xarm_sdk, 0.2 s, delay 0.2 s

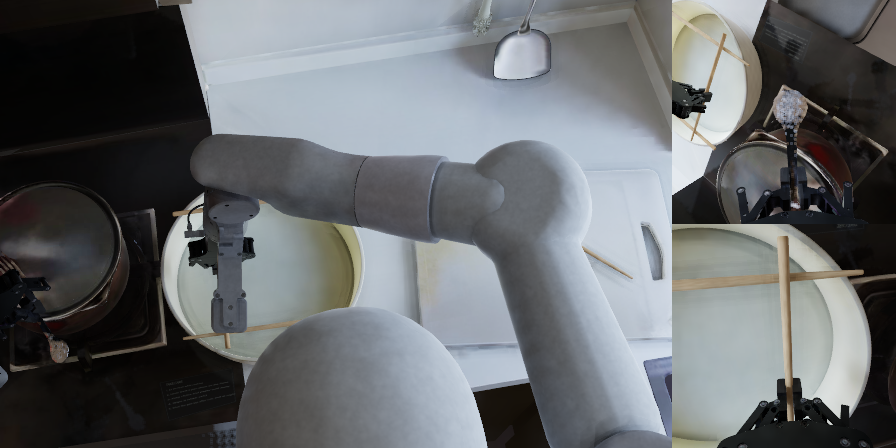R 423 136 96, 0 17 -99, 0 99 17, 5. L 352 363 209, 8 -47 -88, -48 76 -45, 7. Camera -37 40 1196, 41 -6 -91, -15 -99 0
right.set_servo_cartesian([422.7, 136.0, 95.9, 170.2, 0.1, 180.0])
right.set_gripper_position(63)
left.set_servo_cartesian([351.7, 362.9, 209.5, -153.0, -9.6, -152.5])
left.set_gripper_position(83)

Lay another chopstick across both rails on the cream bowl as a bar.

right.set_servo_cartesian([423.2, 136.3, 94.6, 169.9, 0.2, 179.8])
right.set_gripper_position(244)
left.set_servo_cartesian([351.8, 362.6, 209.4, -153.1, -9.6, -152.5])
left.set_gripper_position(0)
